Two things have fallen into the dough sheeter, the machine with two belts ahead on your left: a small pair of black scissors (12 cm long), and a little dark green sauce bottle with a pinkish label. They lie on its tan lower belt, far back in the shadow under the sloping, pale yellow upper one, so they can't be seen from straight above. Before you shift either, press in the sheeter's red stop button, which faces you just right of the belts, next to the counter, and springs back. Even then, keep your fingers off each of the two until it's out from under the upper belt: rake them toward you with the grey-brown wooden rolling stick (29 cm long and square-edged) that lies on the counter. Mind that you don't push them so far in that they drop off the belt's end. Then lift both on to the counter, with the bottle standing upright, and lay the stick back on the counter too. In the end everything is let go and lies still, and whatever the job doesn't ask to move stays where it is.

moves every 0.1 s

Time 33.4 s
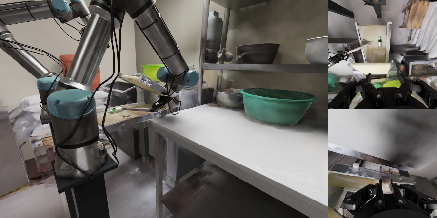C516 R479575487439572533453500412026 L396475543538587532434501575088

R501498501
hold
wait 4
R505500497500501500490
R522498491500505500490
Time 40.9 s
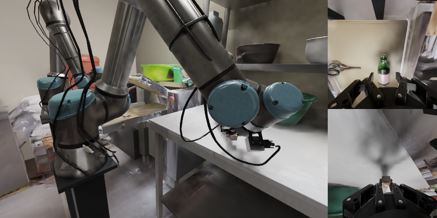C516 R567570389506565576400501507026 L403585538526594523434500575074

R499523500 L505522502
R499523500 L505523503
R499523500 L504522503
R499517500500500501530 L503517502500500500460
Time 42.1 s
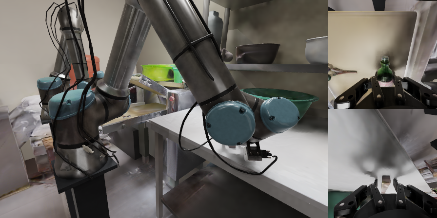C516 R567578389505565576400500507055 L404592539526594523434500575045

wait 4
R500493500500500500510 L500495500
R500488499500500500510 L500490500
R500484498500500500510 L500486500
R501480497500500500525 L501482500
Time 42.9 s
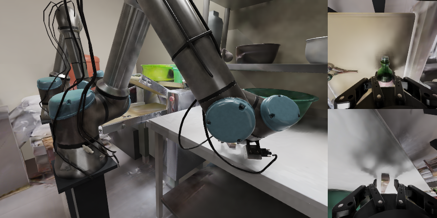C516 R566576389505564576400500507062 L404591539526594523434500575045

R502478496500500500520 L501480500
R502476496500500500515 L501479500
R501475496500500499515 L501479500
R501475496500500499515 L501478500
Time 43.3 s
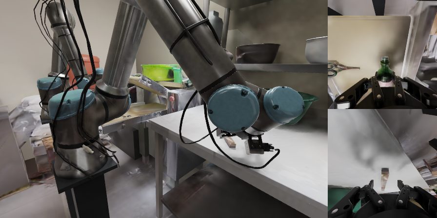C516 R567571388505564576400499507080 L404586539526594523434500575045

R501475496500500499508 L501478500
R501480497500500499508 L501482500
R501485498500500500508 L501487500
R501490498 L501492500
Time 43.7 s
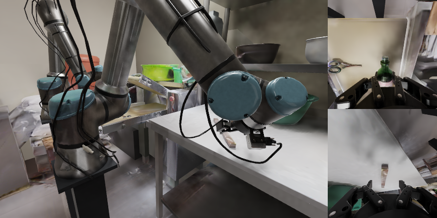C516 R566566388505564577400500507087 L404582539526594523434500575045

R501494499 L501495500
R501497499 L501497500
R502498499
R502498499
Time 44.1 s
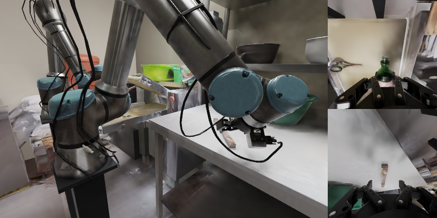C516 R566565387505564577400499507087 L404581539526594523434500575045

R502499499
R501499500
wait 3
L504499494498499500490
L518493478493498498490
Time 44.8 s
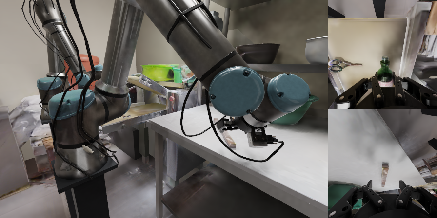C516 R567565387505564576400500507087 L404581539526594523434500575045

L535483453485497495490
L551469424477495493490
L559456396469494494490
L547461412474495496490
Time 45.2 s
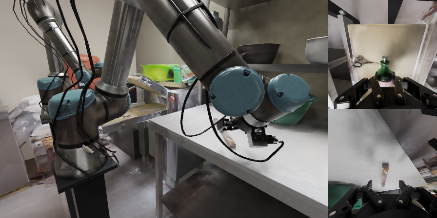C516 R567565387505564576400500507087 L415575524530595508432516571045

L542452397470494498490
L532445389469494501490
L522454410475495502490
L514449406474495504490
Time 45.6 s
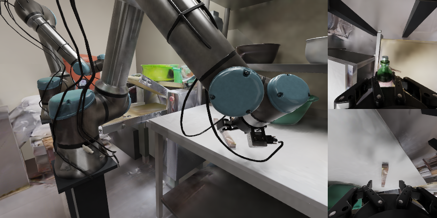C516 R567565387505564576400500507087 L424564500531594487429532562045

L506451413477496506490
L501458427480496506490
L499469448486497505490
L498480468491498503490
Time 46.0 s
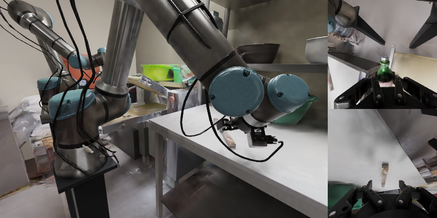C516 R567565387505564576400500507087 L425554483528592473426538555045

L498489483495499502490
L499494492
L499497496
L500498498
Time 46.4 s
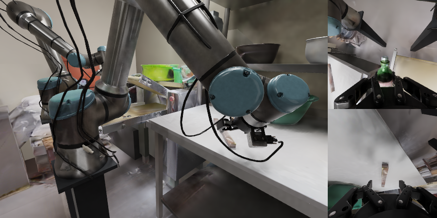C516 R567565387505564576400500507087 L425552479526591469424539552045

hold
hold
hold
L503499499
L511496493497500501490
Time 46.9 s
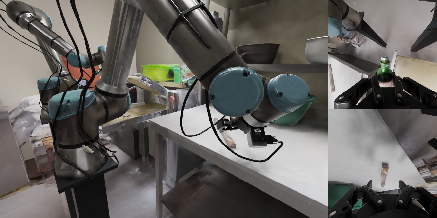C516 R567565387505564576400500507087 L425551479526591469424540552045

L525491485494499503490
L542486475489498505490
L560481464485497508490
L577478455480496510490
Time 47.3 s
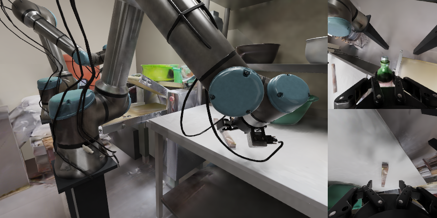C516 R567565387505564576400500507087 L434548473524589462422541548045

L593477446477495513490
L606479440473494515490
L616484435471493518490
L592490449477495515490
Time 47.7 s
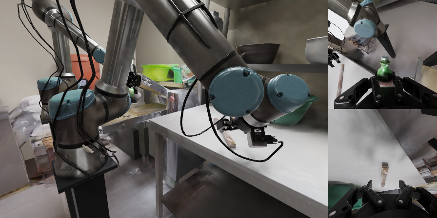C516 R567565387505564576400500507087 L458542459516582445416540536045

L596496448476495516490
L599503447475494518490
L608510443472494521490
L614519440470493523490
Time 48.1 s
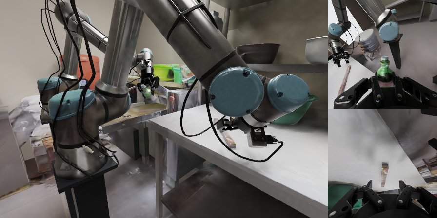C516 R567565387505564576400500507087 L482542446508570429409533524045

L588518454477495518490
L585524456477495519490
L580530459478496519490
L579535460477496521490
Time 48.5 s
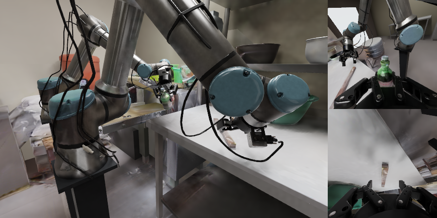C516 R567565387505564576400500507087 L504546435501555417403522514045

L576540462477496521490
L567541467478496520490
L556539473481497518490
L543534479484497515490
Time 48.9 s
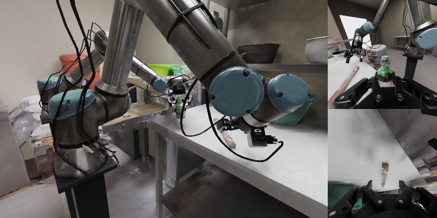C516 R567565387505564576400500507087 L521555426496539408401508508045

L530527485489498511490
L519519491493499507490
L510512495496499504490
L505508497498500503490
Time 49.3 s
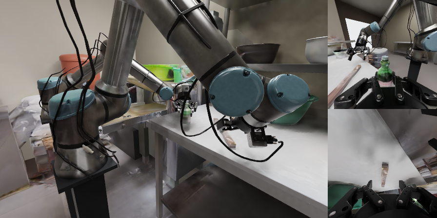C516 R567565387505564576400500507087 L526559424494532405400501506045

L502505499
L501504499
L500504500
L500503500
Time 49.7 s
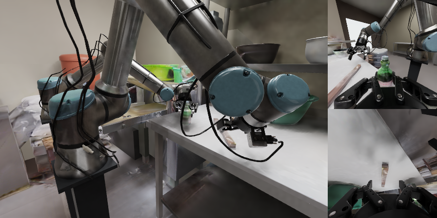C516 R567565387505564576400500507087 L527560423494531405400500506045

L500502500
hold
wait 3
L500506500
L500512500
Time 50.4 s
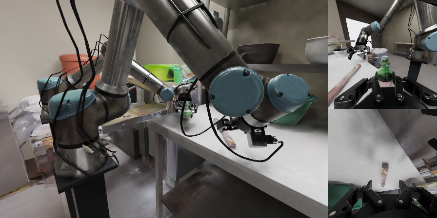C516 R567565387505564576400500507087 L527561423494531405400500507045

L500517500
L500519500
L500518500
L500515500
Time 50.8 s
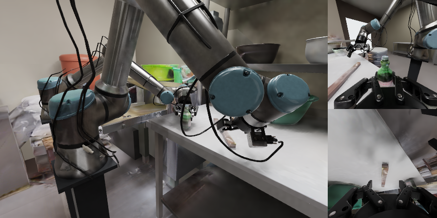C516 R567565387505564576400500507087 L527565423494531405400500507045

L500512500
L500510500
L500507500500500500529
L500505500500500500529
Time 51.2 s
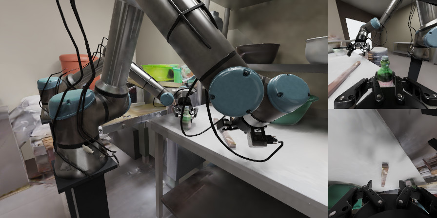C516 R567565387505564576400500507087 L527567423494530405400500507045

L500505500500500500529
L499505501500500500529
L499505501500500500529
L500501501500500500513
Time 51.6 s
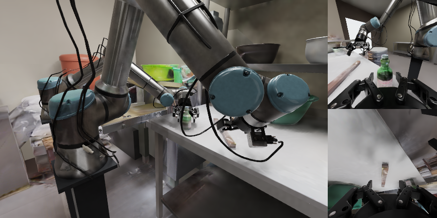C516 R567565387505564576400500507087 L527568423494530405400500507074

L500501500
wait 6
L500495504
L500491509
L501487513
L501485513
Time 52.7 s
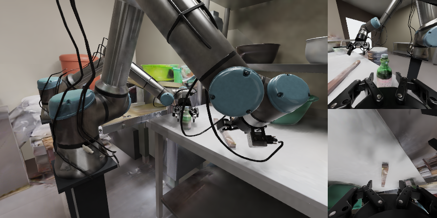C516 R567565387505564576400500507087 L527568424493530405400499507074

L502483514500500499511
L502482514500500499511
L502480515500500499511
L502479516500500499511
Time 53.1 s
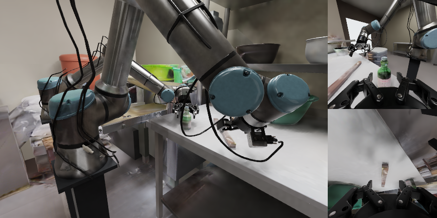C516 R567565387505564576400500507087 L527564428494530405400499507082

L501479517500500499505
L501482514
L501482514
L501482514
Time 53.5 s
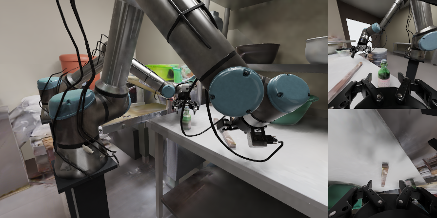C516 R567565387505564576400500507087 L527561431494530405400499507085

L501482514
L501486511
L501489508
L501492505
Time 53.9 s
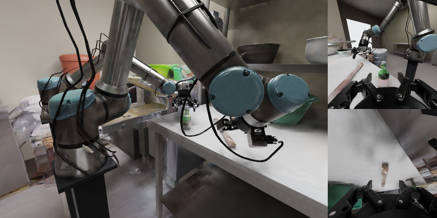C516 R567565387505564576400500507087 L527557434494530405400499507085

L501495503
L501496502
L501496501
L501497500
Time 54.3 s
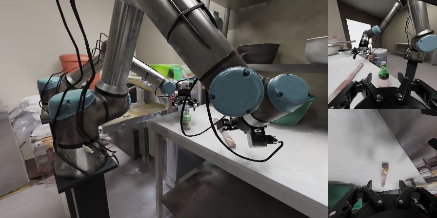C516 R567565387505564576400500507087 L528557435494530405400500507085

L500497500
hold
hold
hold
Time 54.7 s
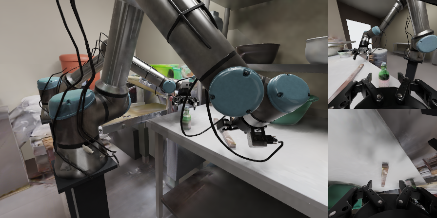C516 R567565387505564576400500507087 L528556435494530405400500507085

hold
L500502500
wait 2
L496501502502500502500
L486501508508500505500
L471500517516499509500
L453498529524499513500
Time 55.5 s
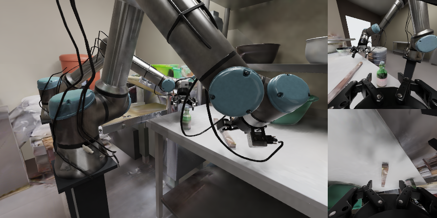C516 R567565387505564576400500507087 L525556436493536407400496506085

L436497541531498516500
L423497551536498518500
L417496557537497518500
L420496556534497516500
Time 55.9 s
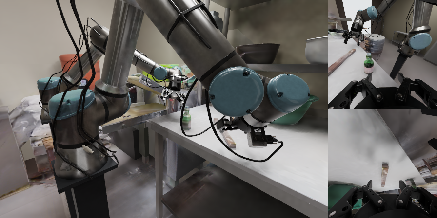C516 R567565387505564576400500507087 L508556447487559420402481502085

L434496547527497512500
L454497533518498508500
L472498520511499505500
L485499511506500502500
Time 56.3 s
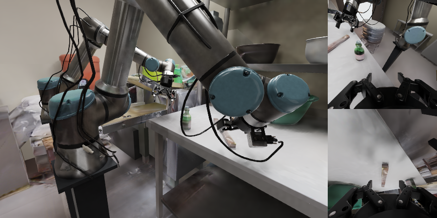C516 R567565387505564576400500507087 L496555456484571431404474496085

L493499505503500501500
L497499503
L499499501
hold
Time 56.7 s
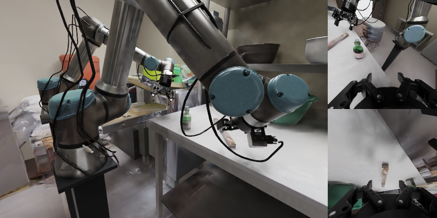C516 R567565387505564576400500507087 L494555457483572433404473495085

L497502501501500501500
L487508504505499502500
L473518509512498505500
L456529516520497507500
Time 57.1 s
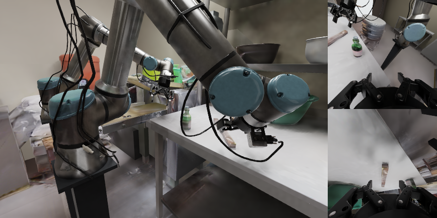C516 R567565387505564576400500507087 L491557458482575436404471493085

L439539524528495509500
L425546535535493509500
L413549546540490509500
L406549556544488507500
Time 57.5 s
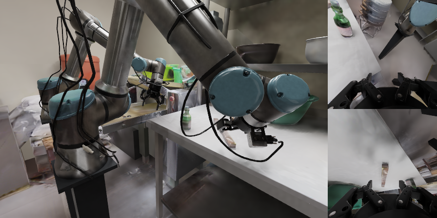C516 R567565387505564576400500507087 L474567466479588457408468480085

L403545565547486504500
L404539571547486501500
L409531574546485498500
L417523573543486495500
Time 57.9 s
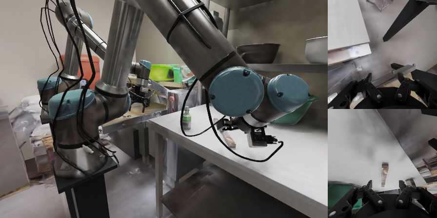C516 R567565387505564576400500507087 L451577482479597491412478458085

L428516567538487493500
L441510557531489492500
L457506543523492493500
L473503528514495495500
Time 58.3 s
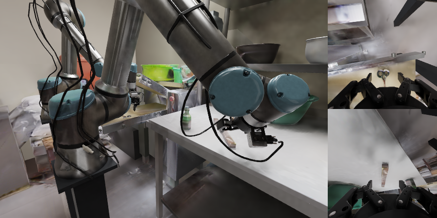C516 R567565387505564576400500507087 L436580497484597517416496446085

L485502516508497497500
L493501507504499499500
L497501503
hold
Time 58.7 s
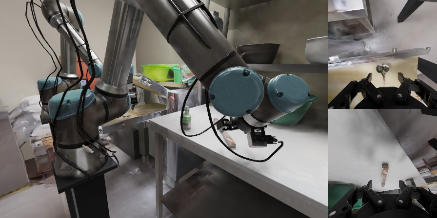C516 R567565387505564576400500507087 L433581500486597522417500445085

hold
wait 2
L500506501500498500500
L501512503500495500500
L500513503500494500500
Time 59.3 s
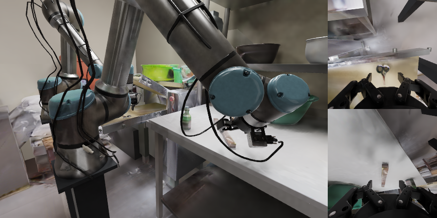C516 R567565387505564576400500507087 L433582500486597522417500444085

L500517504500494500494
L500519504500495500494
L500521504500496500494
L499523504500496500490
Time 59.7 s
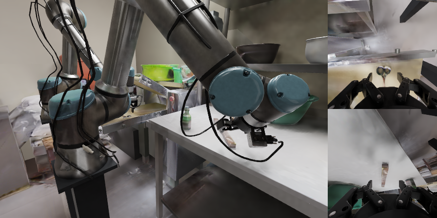C516 R567565387505564576400500507087 L433586501485596521420500440080

L499519503500497500500
L499520502
L499520502
L499518501
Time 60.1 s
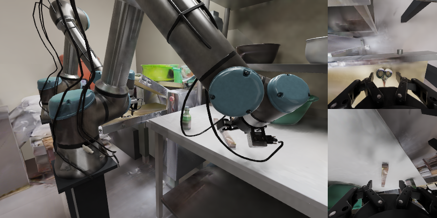C516 R567565387505564576400500507087 L433591502484596521421501439075

L499514501499499500460
L499509501499500500460
L499505501499500500460
L499503501
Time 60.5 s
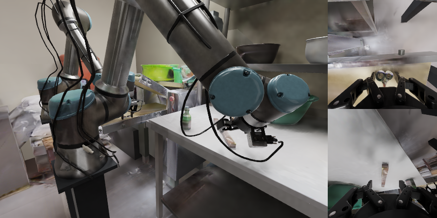C516 R567565387505564576400500507087 L433593502484597521421500439060

L500502500500500500460
L500501500500500500460
L499500500500500500460
L499500500500500500460
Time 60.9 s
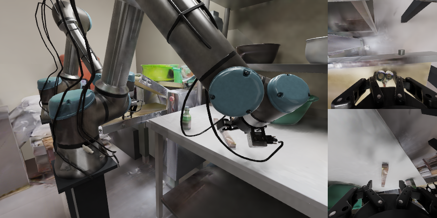C516 R567565387505564576400500507087 L433593502485597520421500439054

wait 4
L499494500
L500488500
L500487500
L501483500
L501480500
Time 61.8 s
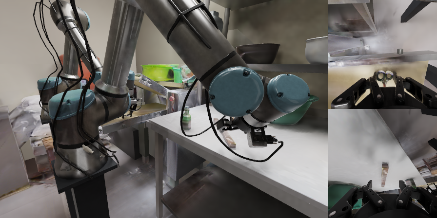C516 R567565387505564576400500507087 L433591502484597521421500439054

L501478500
L501479500
L501479500
L501479500
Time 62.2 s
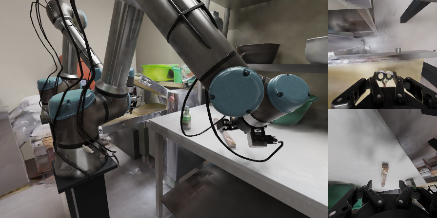C516 R567565387505564576400500507087 L433586502484597521421500439054

L501483500
L501488500
L501492500
L501496500
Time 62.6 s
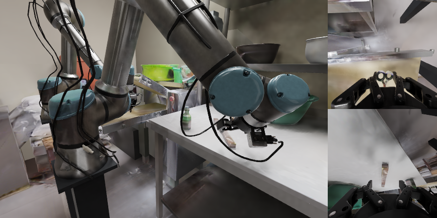C516 R567565387505564576400500507087 L433583502484597521421500439054

L501497500
hold
hold
hold
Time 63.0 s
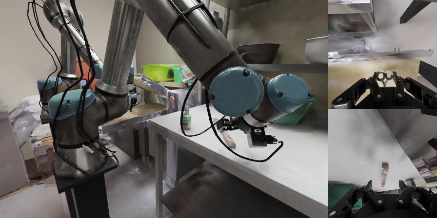C516 R567565387505564576400500507087 L433582502485597520421500439054

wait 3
L509498497500503500490
L532489487499512500490
L563478473499523500490
L591465457498535500490
L607456445499542499490
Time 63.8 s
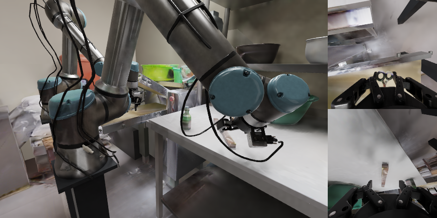C516 R567565387505564576400500507087 L446577496488597521412500452054

L587464454499535499490
L580464453499534499490
L562471462500527500490
L543479472500519500490
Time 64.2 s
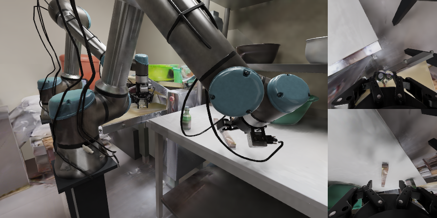C516 R567565387505564576400500507087 L466568485496597523402501479054

L527487482500512500490
L514493490500506500490
L507497495500503500490
L503499497
